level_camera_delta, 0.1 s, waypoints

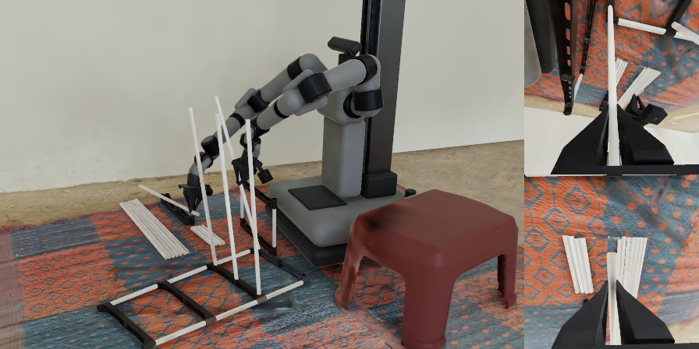R -260 825 1879, -10 97 -21, -83 -20 -52, 11. L -78 704 1850, -31 92 25, -64 0 -77, 11. Camera 966, 0 34 94, 100 0 0

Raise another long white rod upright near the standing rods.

R500500500500501500489 L520497484507499509489
